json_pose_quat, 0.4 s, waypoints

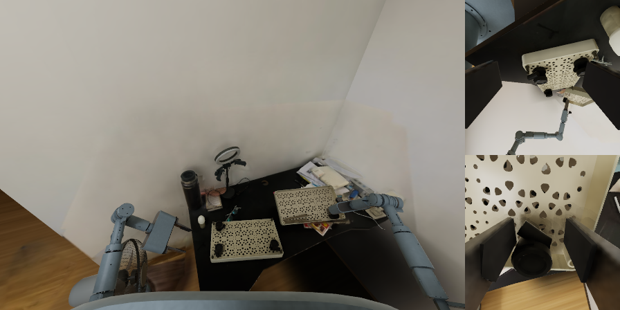R 561 -585 95, 45 -3 -89, 12 -99 10, 53. L 379 234 123, 5 -71 -71, 98 -9 15, 87. Base. Camera 22 0 875, 82 1 -57, 0 -100 -1
{"right": {"position": [0.561, -0.585, 0.095], "rotation": [0.034, 0.970, 0.071, 0.229], "gripper": 0.053}, "left": {"position": [0.379, 0.234, 0.123], "rotation": [0.307, 0.702, 0.600, -0.230], "gripper": 0.087}, "base": [0.000, 0.000, 0.000]}

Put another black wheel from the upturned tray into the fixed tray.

{"right": {"position": [0.541, -0.572, 0.128], "rotation": [0.035, 0.972, 0.076, 0.221], "gripper": 0.054}, "left": {"position": [0.380, 0.234, 0.124], "rotation": [0.307, 0.702, 0.600, -0.231]}}
